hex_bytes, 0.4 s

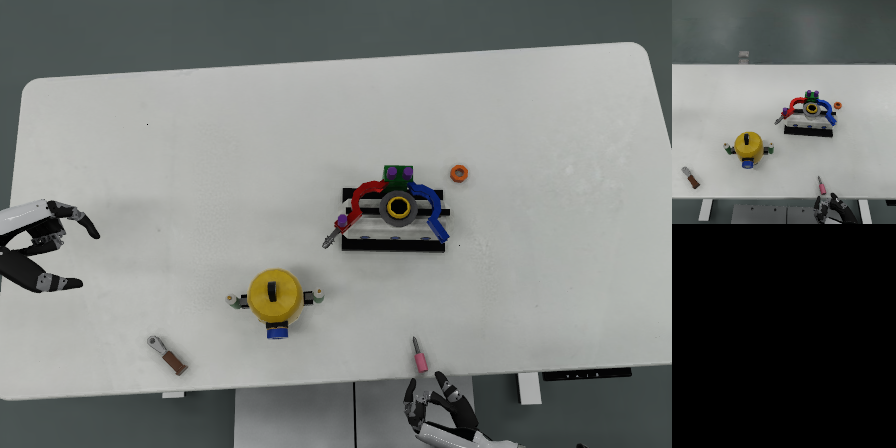R 134 925 49, -19 61 77, -97 3 -26, 30, tips -42 125 188, -45 174 205, -49 122 152, -69 128 142, -89 134 133. L -321 740 189, 83 51 -22, 14 20 97, 60, tips 37 84 198, 40 175 210, 44 111 155, 65 115 148, 87 119 142. Camera 959, 0 95 30, 100 0 0

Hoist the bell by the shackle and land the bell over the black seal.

82B7EC87381583884CA0980080080080080080080080080080080080080080080080080080080080080062A800800800800800800800800800800800800800800800
